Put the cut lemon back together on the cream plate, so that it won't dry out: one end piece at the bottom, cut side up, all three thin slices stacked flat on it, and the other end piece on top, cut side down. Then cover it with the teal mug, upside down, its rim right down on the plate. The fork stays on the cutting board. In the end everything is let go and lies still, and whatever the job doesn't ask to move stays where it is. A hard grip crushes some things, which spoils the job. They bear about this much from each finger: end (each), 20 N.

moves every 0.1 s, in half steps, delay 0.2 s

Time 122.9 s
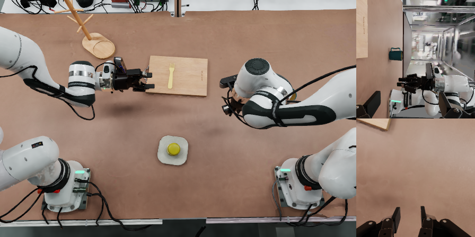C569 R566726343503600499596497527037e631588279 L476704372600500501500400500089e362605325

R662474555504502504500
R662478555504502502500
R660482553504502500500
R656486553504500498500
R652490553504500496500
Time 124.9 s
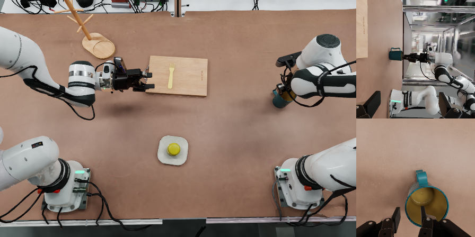C569 R626727368506600501596494526037e641588277 L476704372600500501500400500089e362605325

hold
hold
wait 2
R496520498
R494540496
R492554496
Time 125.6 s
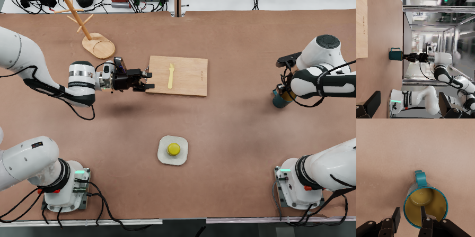C569 R627728368506600501596494526037e641588278 L476704372600500501500400500089e362605325

R494558496
R494550498
R494540500
R492524502
R492512502
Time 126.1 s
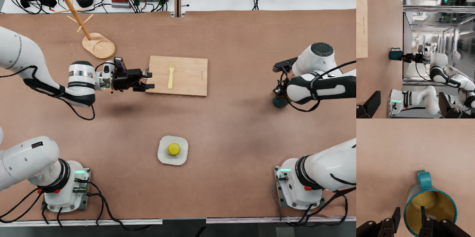C569 R626736368506600502596493527037e638588284 L476704372600500501500400500089e362605325

R490504502500502502462
R490500502500502502462
R490500502500502502463
R490500502500502502478
R492500500500504502493
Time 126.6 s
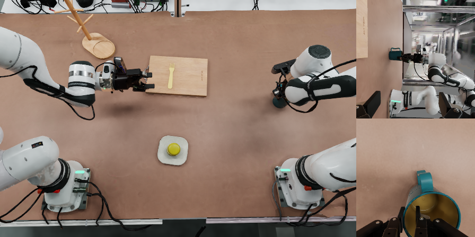C569 R626739368507600502596493527014e637588288 L476704372600500501500400500089e362605325

R494502500500504502493
R496472502500502500493
R496444502
R466408502498504514493
R436376502496506526493
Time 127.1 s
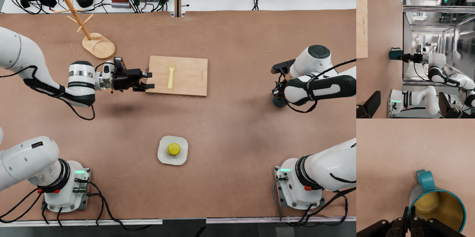C569 R626738368506600502596494527007e637588287 L476704372600500501500400500089e362605325

R390376499494506546493
R360390497494504560493
R346412495494502566493
R342428495492502568493
R342434497490504568493
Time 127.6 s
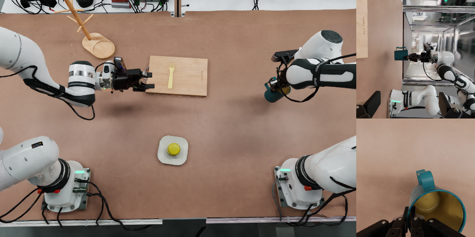C569 R609724370483599499596516521007e642588279 L476704372600500501500400500089e362605325

R340432501490504570493
R338432505490504570493
R340434509492502570493
R340438513492502568493
R340442517492502566493
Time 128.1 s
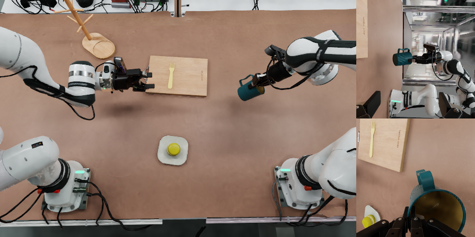C569 R578714368441581497580559513007e645589282 L476704372600500501500400500089e362605325

R338446521492502566493
R336448523494502566493
R340450525496502566493 L524500500
R344452525496502564493 L548500500
R364460525498502556493 L572500500
